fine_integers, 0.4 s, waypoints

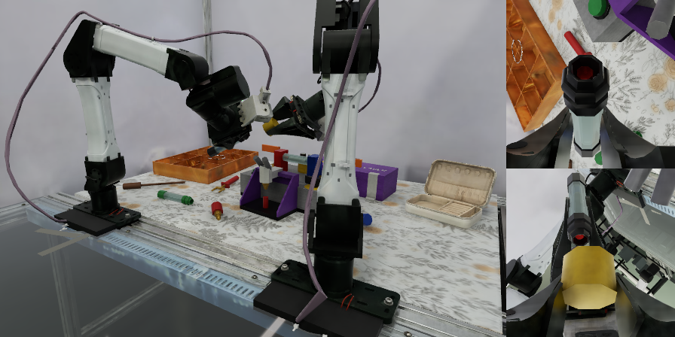R 244 -47 235, -15 81 -56, -45 -56 -70, 35. L 211 54 191, 84 0 -55, -47 -50 -73, 21. Camera -482 -471 350, 81 53 -26, 55 -84 -1
24360,-4704,23497,-21563,4266,4286,3477,21116,5415,19140,-20857,12049,-11218,2096

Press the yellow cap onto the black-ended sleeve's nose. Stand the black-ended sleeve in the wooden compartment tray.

23502,-4303,25348,-20986,3644,4271,0,21729,4602,20316,-20445,11652,-12009,0
